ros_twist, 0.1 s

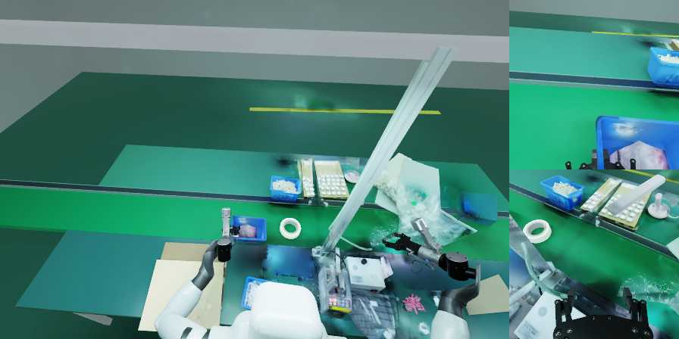R 459 -532 279, 68 40 -61, 50 -86 -1, 71. L 542 222 132, 79 2 -62, 8 -99 7, 9. Camera -56 70 1248, 68 4 -73, 7 -100 1

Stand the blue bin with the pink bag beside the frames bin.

right_twist: {linear: {x: 0.000, y: 0.000, z: 0.000}, angular: {x: 0.00, y: 0.00, z: 0.00}}
right_gripper: {position: 0.071}
left_twist: {linear: {x: -0.050, y: -0.059, z: -0.004}, angular: {x: -0.01, y: 0.02, z: -0.05}}
left_gripper: {position: 0.000}
